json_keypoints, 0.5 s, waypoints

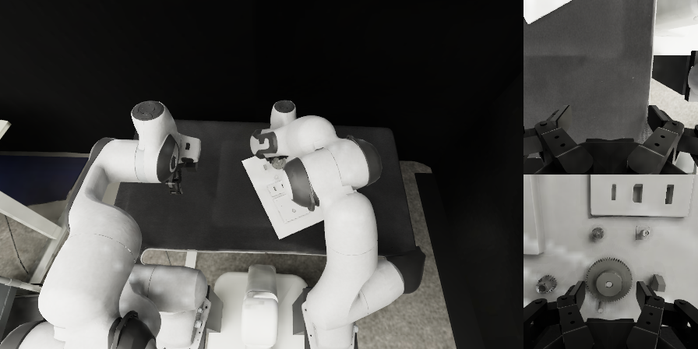R 580 -75 50, 0 1 -100, -44 90 1, 59. L 329 243 318, 1 0 -100, -100 0 -1, 85. Camera -122 -15 1177, 48 1 -88, 3 -100 1
{"right": {"points": [580.1, -75.8, 169.8, 597.2, -110.5, 49.5, 562.3, -39.8, 50.0]}, "left": {"points": [327.4, 242.9, 437.9, 276.5, 242.9, 317.3, 381.4, 242.5, 318.6]}}

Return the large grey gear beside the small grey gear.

{"right": {"points": [579.6, -76.5, 158.4, 596.5, -112.2, 38.4, 562.5, -40.9, 38.4]}}
